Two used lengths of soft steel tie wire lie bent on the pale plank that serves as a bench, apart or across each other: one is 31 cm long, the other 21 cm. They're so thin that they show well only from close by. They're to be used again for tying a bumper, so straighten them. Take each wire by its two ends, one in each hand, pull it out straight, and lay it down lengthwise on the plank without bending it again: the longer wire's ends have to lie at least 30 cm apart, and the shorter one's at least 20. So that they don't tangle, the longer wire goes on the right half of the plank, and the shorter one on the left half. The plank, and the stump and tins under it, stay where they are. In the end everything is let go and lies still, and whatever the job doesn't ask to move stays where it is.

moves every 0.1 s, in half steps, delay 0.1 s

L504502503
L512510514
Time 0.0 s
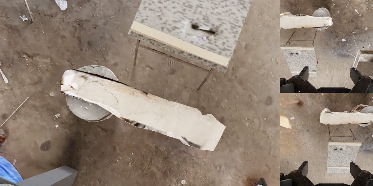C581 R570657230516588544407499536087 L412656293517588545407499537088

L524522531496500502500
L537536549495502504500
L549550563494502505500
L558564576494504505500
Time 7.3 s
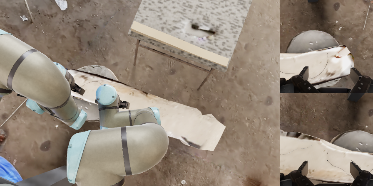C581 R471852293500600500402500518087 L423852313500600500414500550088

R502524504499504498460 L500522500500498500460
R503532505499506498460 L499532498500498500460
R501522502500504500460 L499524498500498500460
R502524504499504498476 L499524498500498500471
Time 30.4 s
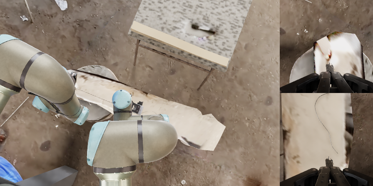C581 R484877292500600499465499406000 L419877317500600500535500594001

R533500495 L534500492
R533498495 L534500492
R525500497 L524500495
R524500495 L524500495
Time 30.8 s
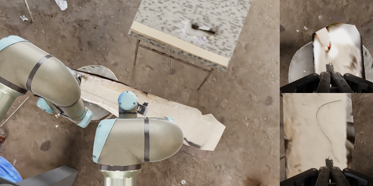C581 R490877291500600499465499406000 L425877315500600500535500594001

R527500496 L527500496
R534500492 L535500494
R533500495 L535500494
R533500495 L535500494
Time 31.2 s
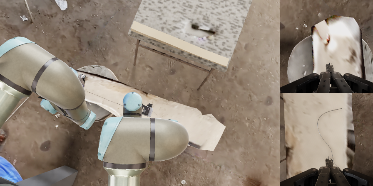C581 R496877289500600499465499406000 L430877314500600500535500594001

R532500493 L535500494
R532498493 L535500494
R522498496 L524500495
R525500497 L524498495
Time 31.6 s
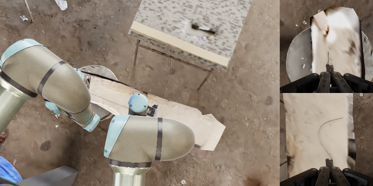C581 R500877288500600499465499406000 L435877313500600500535500594001

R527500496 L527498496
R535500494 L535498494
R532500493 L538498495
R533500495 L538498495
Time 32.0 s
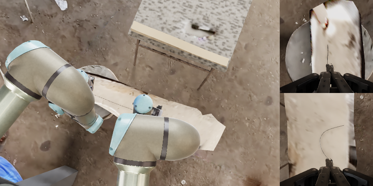C581 R505877287500600499465499406000 L440877312500600500535500594001

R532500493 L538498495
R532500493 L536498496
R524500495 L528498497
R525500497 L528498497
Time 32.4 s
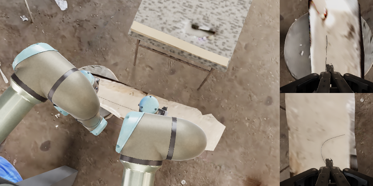C581 R511877286500600499465499406000 L446877310500600500535500594001

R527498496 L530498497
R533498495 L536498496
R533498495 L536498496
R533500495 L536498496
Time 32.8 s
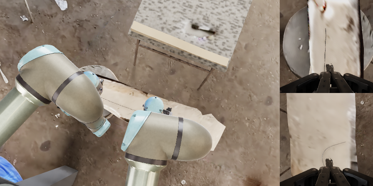C581 R516877285500600499465499406000 L450877309500600500535500594001

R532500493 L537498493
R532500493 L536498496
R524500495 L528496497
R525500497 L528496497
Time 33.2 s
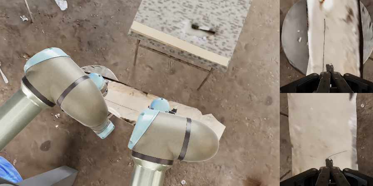C581 R522877284500600499465499406000 L456877308500600500535500594001

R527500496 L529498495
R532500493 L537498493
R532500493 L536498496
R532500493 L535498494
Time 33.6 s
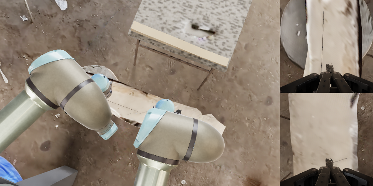C581 R526877283500600499465499406000 L461877307500600500535500594001

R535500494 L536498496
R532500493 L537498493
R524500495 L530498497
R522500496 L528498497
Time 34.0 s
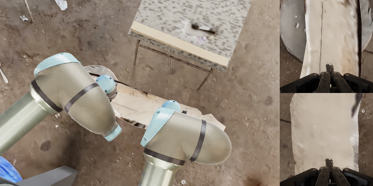C581 R532877281500600499465499406000 L467877306500600500535500594001

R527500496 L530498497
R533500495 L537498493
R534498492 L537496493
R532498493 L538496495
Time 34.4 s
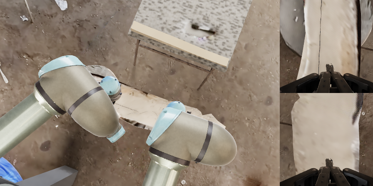C581 R538877280500600499465499406000 L472877304500600500535500594001

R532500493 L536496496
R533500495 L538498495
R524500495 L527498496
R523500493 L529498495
